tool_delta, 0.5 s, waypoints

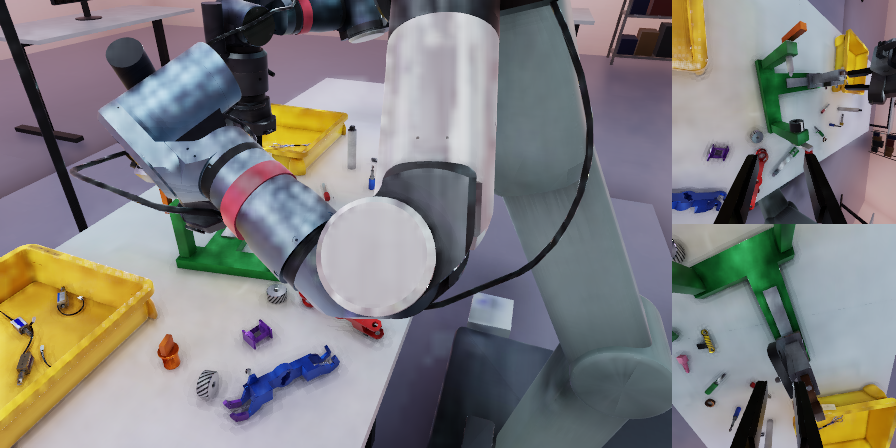R -180 371 860, -5 100 1, -83 -4 56, 24. L -165 332 568, -2 79 61, 30 -58 76, 45. Camera 538, 0 54 84, 100 1 0

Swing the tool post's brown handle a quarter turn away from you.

R500501485494500541499 L500500500
